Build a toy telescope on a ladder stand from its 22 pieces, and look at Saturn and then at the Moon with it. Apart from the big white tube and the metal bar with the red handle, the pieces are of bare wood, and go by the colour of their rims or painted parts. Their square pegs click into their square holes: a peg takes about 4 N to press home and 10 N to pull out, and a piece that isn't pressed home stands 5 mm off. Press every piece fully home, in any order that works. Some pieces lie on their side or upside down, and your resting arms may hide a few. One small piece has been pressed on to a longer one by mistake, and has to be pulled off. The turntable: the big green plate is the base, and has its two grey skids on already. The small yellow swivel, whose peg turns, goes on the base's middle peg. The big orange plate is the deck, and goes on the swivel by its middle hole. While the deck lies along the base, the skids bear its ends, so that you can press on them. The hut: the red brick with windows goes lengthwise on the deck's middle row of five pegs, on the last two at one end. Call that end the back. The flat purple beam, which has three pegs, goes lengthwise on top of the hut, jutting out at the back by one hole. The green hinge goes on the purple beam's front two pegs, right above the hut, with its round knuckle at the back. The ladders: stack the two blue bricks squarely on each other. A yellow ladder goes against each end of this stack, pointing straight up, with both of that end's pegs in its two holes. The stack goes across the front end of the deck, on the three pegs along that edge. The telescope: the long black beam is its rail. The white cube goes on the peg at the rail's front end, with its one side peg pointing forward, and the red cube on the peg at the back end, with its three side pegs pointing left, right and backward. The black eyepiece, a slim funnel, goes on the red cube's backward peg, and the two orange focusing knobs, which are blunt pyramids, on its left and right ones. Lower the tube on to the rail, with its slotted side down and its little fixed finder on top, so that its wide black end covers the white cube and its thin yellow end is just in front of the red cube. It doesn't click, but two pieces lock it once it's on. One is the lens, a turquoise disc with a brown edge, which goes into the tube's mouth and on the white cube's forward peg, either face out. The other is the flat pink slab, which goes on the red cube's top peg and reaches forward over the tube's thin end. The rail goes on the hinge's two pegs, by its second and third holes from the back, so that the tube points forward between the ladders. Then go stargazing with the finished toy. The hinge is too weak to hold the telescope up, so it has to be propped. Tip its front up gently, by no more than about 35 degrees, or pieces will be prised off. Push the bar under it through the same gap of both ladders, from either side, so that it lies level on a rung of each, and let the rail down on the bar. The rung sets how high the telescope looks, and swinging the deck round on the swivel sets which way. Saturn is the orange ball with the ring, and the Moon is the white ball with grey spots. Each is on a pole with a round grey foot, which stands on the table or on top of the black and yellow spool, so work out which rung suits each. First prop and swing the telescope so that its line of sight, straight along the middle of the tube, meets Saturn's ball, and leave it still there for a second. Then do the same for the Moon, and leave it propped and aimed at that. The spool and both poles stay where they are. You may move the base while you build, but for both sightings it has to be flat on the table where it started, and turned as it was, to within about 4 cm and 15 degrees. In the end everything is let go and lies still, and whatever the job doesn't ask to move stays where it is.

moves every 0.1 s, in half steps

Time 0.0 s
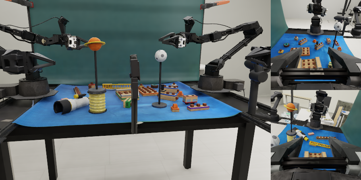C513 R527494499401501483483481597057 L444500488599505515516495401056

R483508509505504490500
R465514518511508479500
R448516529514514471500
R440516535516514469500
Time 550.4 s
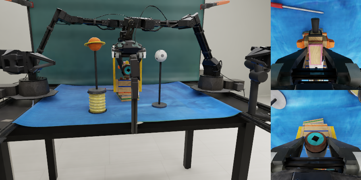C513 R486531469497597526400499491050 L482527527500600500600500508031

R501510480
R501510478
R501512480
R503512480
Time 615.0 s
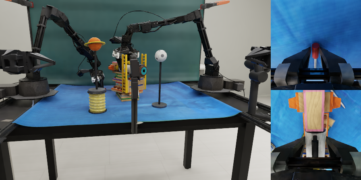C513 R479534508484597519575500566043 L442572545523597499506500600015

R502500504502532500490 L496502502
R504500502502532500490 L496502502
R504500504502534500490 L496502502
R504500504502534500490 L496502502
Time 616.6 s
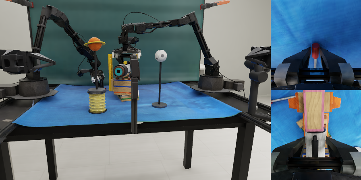C513 R485534509507597524596499473043 L442572545523597499506500600015

R506500498500540500490 L496502502
R506498498496534502490 L496502502
R504496500492526506490 L496502502
R504494504484514507490 L496502502
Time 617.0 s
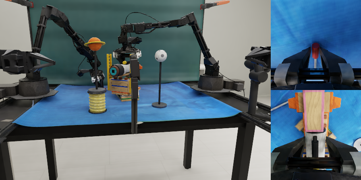C513 R486534509510598519589499455043 L442572545523597499506500600015

R502492506479506511490
R504490508479502513490 L496502502
R504486508479500513490 L496502502
R505484510481498511490 L496502502
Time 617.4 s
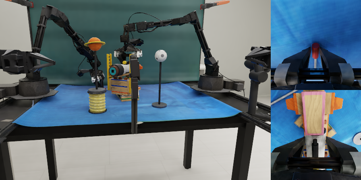C513 R486534509505600506589499454043 L442572545523597499506500600015

R505484512483500511490 L496502502
R505482512483500511490 L496502502
R507480514483500511490 L496502502
R507476516485500511490 L496502502
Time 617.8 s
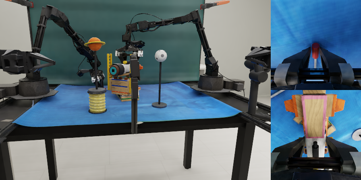C513 R486533509500600496589498455043 L442572545523597499506500600015

R507476518485502511490
R507476520487502511490 L496502502
R505474518487500511490
R505478518487500509490 L496502502
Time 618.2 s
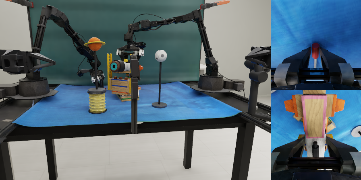C513 R487532510495599487589499455043 L442572545523597499506500600015

R505478520487502509490 L496502502
R507478520489502509490 L496502502
R507480520489502509490
R505480518494502508490
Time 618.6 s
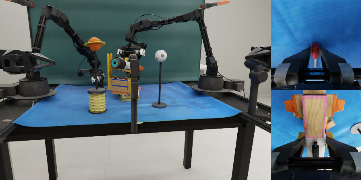C513 R487531511492598480590498456043 L442572545523597499506500600015

R503482518498502506490 L496502502
R503484516 L496502502
R503484514 L496502502
R503484514
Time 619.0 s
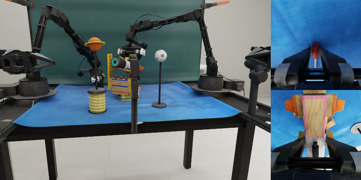C513 R487531511491597479590499455043 L442572545523597499506500600015

R501486512 L496502502
R502488506
R500490498 L496502502
R498490494
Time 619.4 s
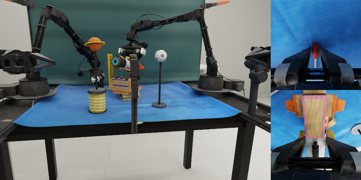C513 R488530514490598480589500454043 L442572545523597499506500600015

R498492494 L496502502
R498496494 L496502502
R498496494 L496502502
R498496496 L496502502
hold
L496502502
L496502502
R498498496 L496502502
R498498498
L496502502
hold
L496502502
L496502502
L496502502
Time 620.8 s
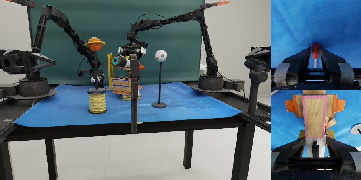C513 R488530514490598480589500455043 L442572545523597499506500600015

R502500502494500504490 L496502502
R506500506488502507490
R508504508488504505490 L496502502
R509510513488504503490 L496502502
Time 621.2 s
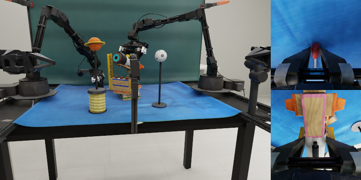C513 R488528513486596475589502455043 L442572545523597499506500600015

R507508510486504505490 L496502502
R509506511484504505490
R509504511482504505490 L496502502
R508506508484504503490 L496502502
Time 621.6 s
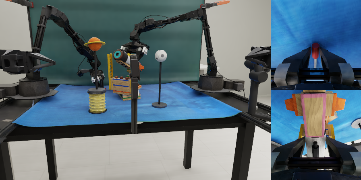C513 R488527515481592467589502455043 L442572545523597499506500600015

R508506508486504503490
R506508504492502500490 L496502502
R506510502 L496502502
R506510504 L496502502
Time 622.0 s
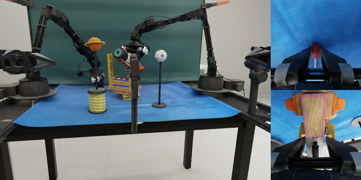C513 R489527515479591464589502455043 L442572545523597499506500600015

R504510504
R506510504 L496502502
R506512504 L496502502
R504508502 L496504502
R502506500
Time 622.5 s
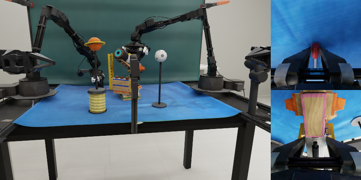C513 R489528515480591463589501454043 L442572545523597499506500600015

R500504500 L496502502
L496502502
hold
L496502502
L496502502
L498480502
L500458500
L484422499500506498490
L472392500504512496490
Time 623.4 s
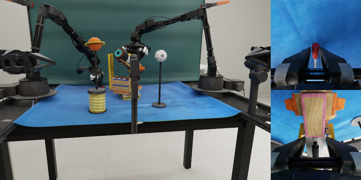C513 R489528515480591463589501454043 L440566543522597496509502600015

L450382495504518496490
L427384488504520496490
L415394475502524496490
L412400467502524496490
